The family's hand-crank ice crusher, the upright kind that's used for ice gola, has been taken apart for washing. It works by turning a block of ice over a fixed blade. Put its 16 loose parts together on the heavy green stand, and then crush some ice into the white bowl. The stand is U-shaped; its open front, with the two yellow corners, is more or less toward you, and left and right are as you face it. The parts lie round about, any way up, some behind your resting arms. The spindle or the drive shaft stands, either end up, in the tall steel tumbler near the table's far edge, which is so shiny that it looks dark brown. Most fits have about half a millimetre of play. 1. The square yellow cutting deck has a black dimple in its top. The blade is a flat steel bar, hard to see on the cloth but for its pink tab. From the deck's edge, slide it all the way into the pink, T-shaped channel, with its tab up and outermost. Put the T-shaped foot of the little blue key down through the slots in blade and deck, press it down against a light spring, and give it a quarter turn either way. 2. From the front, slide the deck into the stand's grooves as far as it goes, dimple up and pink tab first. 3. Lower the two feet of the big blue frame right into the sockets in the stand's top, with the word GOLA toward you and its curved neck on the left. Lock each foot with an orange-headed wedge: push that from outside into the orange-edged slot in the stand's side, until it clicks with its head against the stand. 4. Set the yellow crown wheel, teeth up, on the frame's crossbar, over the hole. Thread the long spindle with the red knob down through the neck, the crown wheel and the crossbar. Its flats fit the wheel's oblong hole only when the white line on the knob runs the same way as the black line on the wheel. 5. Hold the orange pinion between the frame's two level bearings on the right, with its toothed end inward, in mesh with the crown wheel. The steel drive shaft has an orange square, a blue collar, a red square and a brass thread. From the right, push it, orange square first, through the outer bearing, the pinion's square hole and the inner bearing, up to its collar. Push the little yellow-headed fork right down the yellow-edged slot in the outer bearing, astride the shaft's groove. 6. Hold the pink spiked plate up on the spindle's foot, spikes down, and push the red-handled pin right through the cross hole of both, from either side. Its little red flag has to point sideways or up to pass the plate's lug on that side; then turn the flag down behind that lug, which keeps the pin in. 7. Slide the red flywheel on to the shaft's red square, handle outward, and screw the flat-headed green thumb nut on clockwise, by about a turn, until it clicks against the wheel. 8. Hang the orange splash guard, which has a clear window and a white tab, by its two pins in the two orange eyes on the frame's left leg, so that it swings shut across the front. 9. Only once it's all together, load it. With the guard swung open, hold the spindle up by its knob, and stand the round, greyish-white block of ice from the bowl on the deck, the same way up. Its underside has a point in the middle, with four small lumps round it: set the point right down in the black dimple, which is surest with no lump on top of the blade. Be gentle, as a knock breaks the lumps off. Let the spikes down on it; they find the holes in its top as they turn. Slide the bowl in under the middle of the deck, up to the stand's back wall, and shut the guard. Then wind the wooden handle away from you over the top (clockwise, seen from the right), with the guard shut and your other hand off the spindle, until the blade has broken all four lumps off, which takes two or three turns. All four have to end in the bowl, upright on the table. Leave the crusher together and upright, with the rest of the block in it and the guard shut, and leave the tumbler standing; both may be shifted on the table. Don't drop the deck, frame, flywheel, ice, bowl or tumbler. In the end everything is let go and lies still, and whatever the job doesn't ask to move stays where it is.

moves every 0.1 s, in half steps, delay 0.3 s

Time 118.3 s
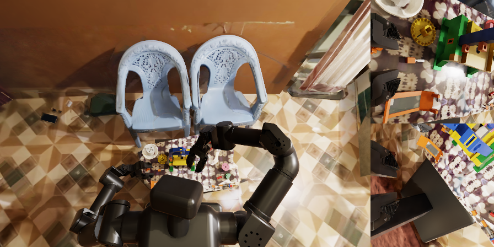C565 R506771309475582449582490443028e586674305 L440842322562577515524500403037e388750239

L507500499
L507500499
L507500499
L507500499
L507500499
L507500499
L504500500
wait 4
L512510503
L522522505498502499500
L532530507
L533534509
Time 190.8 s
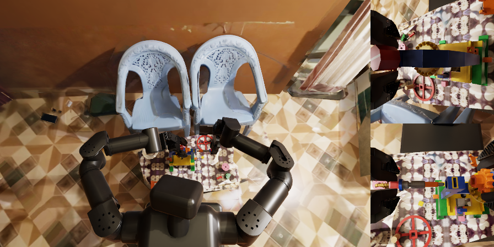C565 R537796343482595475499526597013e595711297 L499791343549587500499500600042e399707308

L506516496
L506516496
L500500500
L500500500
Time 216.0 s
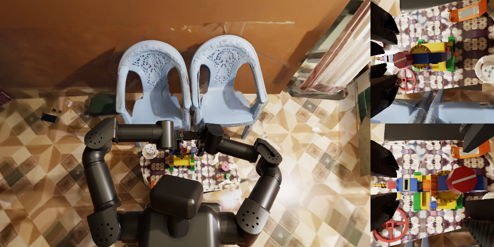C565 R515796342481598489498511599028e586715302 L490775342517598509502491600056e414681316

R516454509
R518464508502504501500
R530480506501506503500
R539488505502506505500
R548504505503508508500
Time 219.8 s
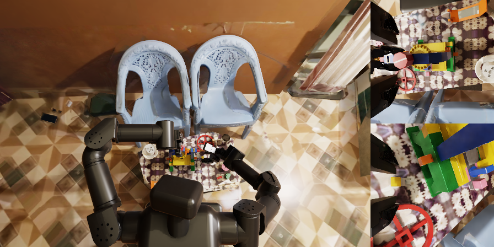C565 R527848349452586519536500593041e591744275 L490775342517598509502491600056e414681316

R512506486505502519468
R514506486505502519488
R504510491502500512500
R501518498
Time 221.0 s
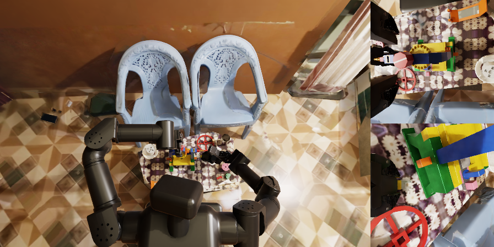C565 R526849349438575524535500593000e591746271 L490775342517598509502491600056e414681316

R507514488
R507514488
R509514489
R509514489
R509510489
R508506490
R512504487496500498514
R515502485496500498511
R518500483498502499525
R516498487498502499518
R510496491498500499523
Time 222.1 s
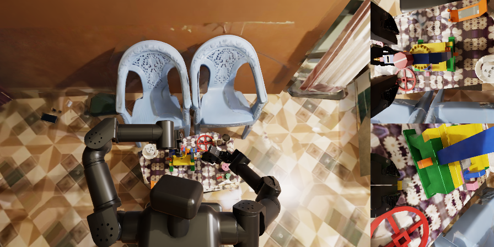C565 R527849347439576523535501594009e592745271 L490775342517598509502491600056e414681316

R509494495498500499516
R506496496498500499515
R506496496500500500509
R503498497500500500505
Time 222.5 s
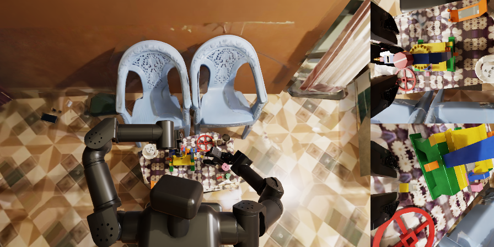C565 R529848346440577522536501593030e594744270 L490775342517598509502491600056e414681316

hold
hold
hold
R495502502499502497500
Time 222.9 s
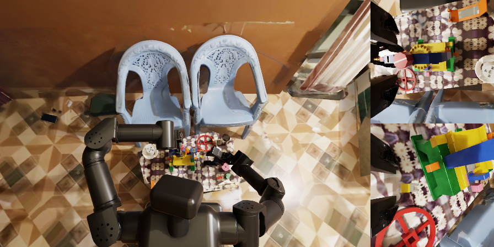C565 R530848345440577522536501593041e594744269 L490775342517598509502491600056e414681316

R491506507498502495500
R481506516498500495495
R476508521499500493495
R483510515499500493495
R488510508
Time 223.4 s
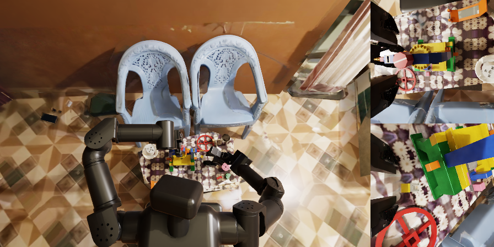C565 R529849346442579522537501593041e594744270 L490775342517598509502491600056e414681316

R496510505
R498508504
R498502504
hold
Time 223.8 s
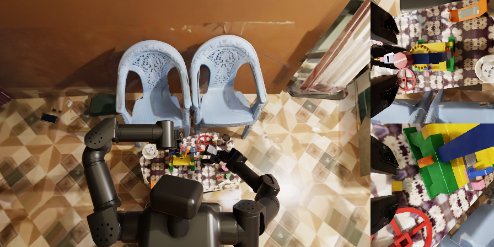C565 R526851348445581521537501593036e590746273 L490775342517598509502491600056e414681316

hold
hold
R499500502500500500476
R499500502500500500476
R500500500500500500480
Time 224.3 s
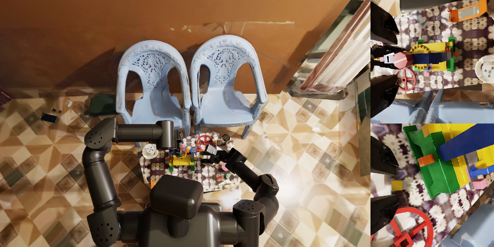C565 R526851348445581521537501593036e589746273 L490775342517598509502491600056e414681316

R500500500500500500492
R500500500500500500494
R500500500500500500494
R500500500500500500494
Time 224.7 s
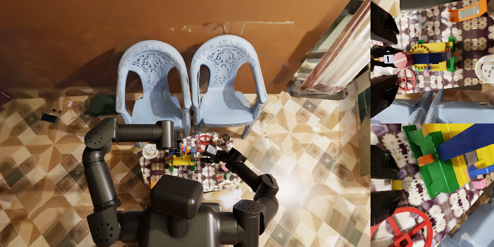C565 R526851349445581521537501593019e590746273 L490775342517598509502491600056e414681316

R500500500500500500504
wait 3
R516490498
R533480494500500500490
R548468494497502501504
R549462492495504502500
R535456499488512502500
R519458501481518503500
R498444510474526506500
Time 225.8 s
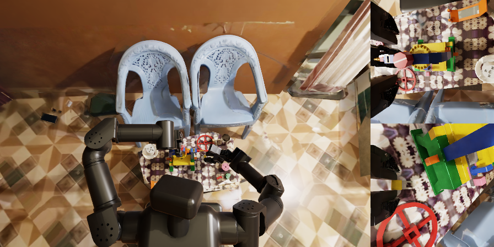C565 R532847348445581521538502593019e594743272 L490775342517598509502491600056e414681316

R495432517465536507500
R488422523460542507500
R487420527458542507500
R487420525458542508500
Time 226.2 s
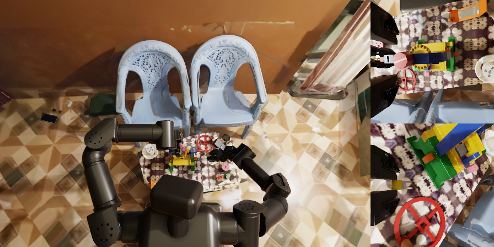C565 R536838347445582515552519583019e598739273 L490775342517598509502491600056e414681316

R490422529458546508500e456502549
R493424527456546508500e448502552
R489422526455546510500
R493420527456546508500
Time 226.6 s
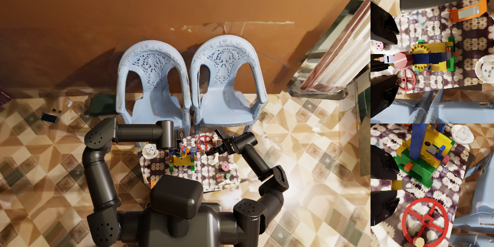C565 R533823350445583506572544554019e593736281 L490775342517598509502491600056e414681316

R490420524455548510500
R498424525453548509500
R500424522447552508500e481462540
R500418522443556507500e499482513
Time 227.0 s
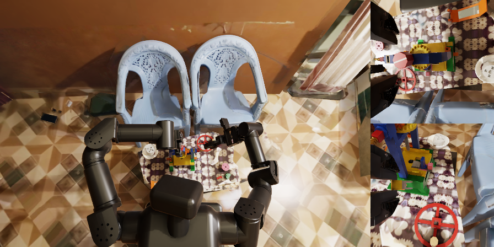C565 R530808354440580498579559514019e584735292 L490775342517598509502491600056e414681316

R502410522436562508500e528498484
R503408514425568508500
R499408497414572510500e540550430
R486422466406568513500e523582408
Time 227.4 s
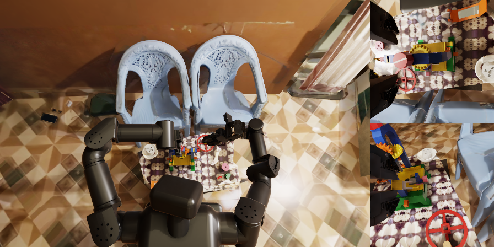C565 R526796359434575497574564480019e583731295 L490775342517598509502491600056e414681316

R469430440412560520500e514584404
R459442436427554520490e511574405
R455456442439550516504e507560414
R450476443447548513500e500552420
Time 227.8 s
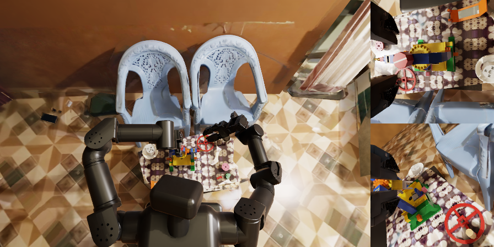C565 R525785362430572495557551435019e586736288 L490775342517598509502491600056e414681316

R448488442455544510500
R451498445460538507500
R452500448462536508500
R469502466476524505500e463538459
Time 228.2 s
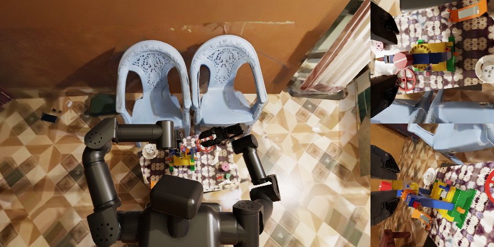C565 R515779350421561495519516403019e587749271 L490775342517598509502491600056e414681316

R484504481490510503500e463530474
R495508496
R501514498
R500510500
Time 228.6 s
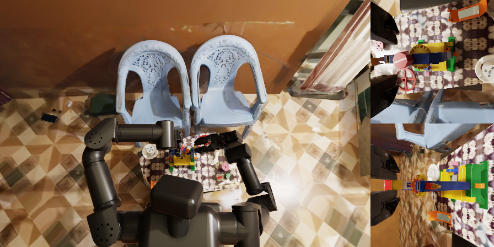C565 R509779343419558498503500400019e584754263 L490775342517598509502491600056e414681316

R500506500
hold
hold
R498508499500500496500
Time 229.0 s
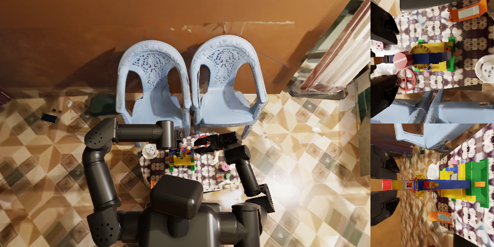C565 R509781343418557498502499400019e582756262 L490775342517598509502491600056e414681316

R498512499501500492500
R498512499
R500510500
R502514501
R503516499
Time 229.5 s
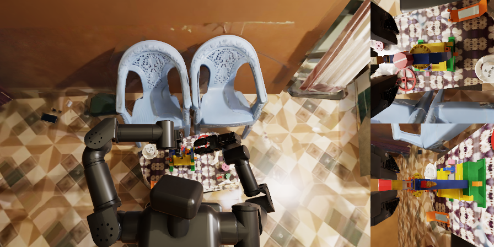C565 R508783343420560498502499400019e581756262 L490775342517598509502491600056e414681316

R501514498
R503516499e489506495
R502516501e488508497
R502514501
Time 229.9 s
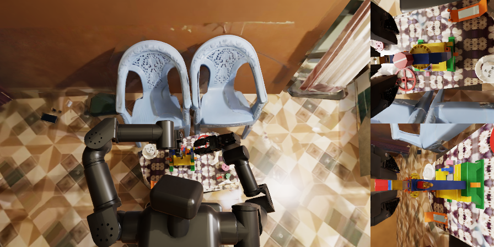C565 R508785343420560498502500400019e581756262 L490775342517598509502491600056e414681316

R501514498
R501516498
R501516498
R502510501
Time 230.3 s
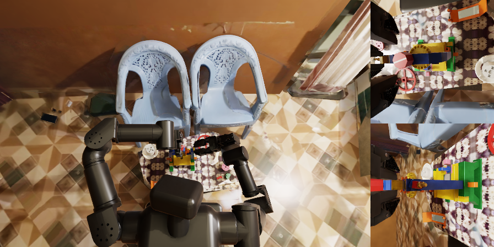C565 R508787343420560498502500400019e580757261 L490775342517598509502491600056e414681316

R502506501
R500500500500500500500
hold
hold
